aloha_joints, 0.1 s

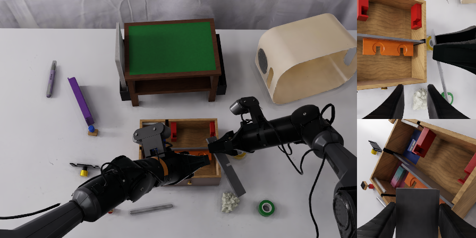R joints 0 113 -67 63 60 -58, 355 -83 113, 4 78 -63, 47 -57 -67, 43. L joints -47 91 -59 -10 23 -46, 291 -7 156, 41 -48 -78, 3 -85 53, 23. Camera -9 8 972, 45 1 -89, 2 -100 0
[-0.815, 1.586, -1.025, -0.179, 0.398, -0.794, 0.23, -0.008, 1.964, -1.177, 1.093, 1.053, -1.020, 0.44]

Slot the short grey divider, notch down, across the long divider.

[-0.827, 1.594, -1.006, -0.170, 0.369, -0.831, 0.24, 0.018, 1.972, -1.159, 1.234, 1.012, -0.968, 0.00]
